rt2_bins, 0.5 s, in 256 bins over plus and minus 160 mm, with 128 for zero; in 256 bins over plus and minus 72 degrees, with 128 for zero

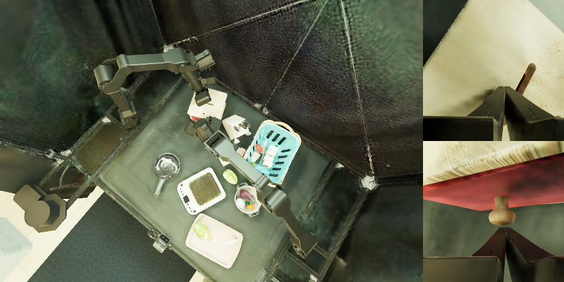R 156 154 59, 30 58 -76, 29 -81 -51, 0. L 269 209 126, 3 -45 -89, -61 -71 34, 0. Camera -68 -57 971, 22 15 -96, 58 -82 0

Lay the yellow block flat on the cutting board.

0 103 107 155 109 114 154 216 127 133 153 130 129 129 255
